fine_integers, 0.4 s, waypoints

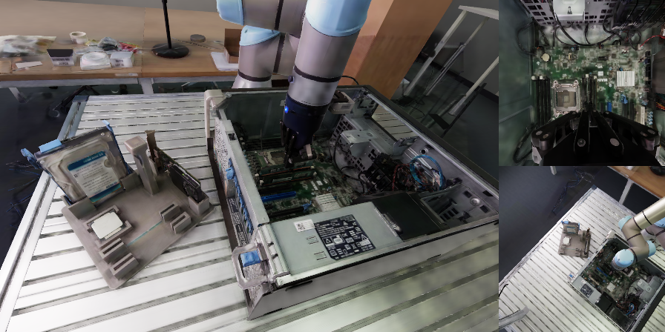R 391 -38 72, -1 5 -100, 100 -1 -1, 2. Camera 688 -268 414, -64 28 -72, 29 95 12
39076,-3800,7216,-22031,-21789,-540,209

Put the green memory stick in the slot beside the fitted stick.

39079,-3946,6743,-22059,-21805,-532,0
